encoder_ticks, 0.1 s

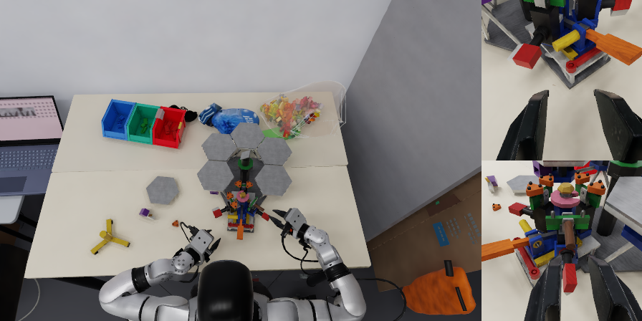R joints -6 -79 5 -16 66 10 32, 295 -143 145, 58 75 -31, 80 -61 2, 19. L joints -30 72 -30 -56 -86 37 34, 235 51 110, 67 -53 -51, -65 -76 -6, 36. Camera -16 -21 1102, 47 -2 -88, -1 -100 1
1980,1153,2109,1866,2795,2156,2412,19,1707,2871,1705,1414,1064,2464,2436,36

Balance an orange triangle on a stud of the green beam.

1996,1160,2093,1871,2809,2141,2418,19,1836,3029,1781,1451,1143,2404,2198,37
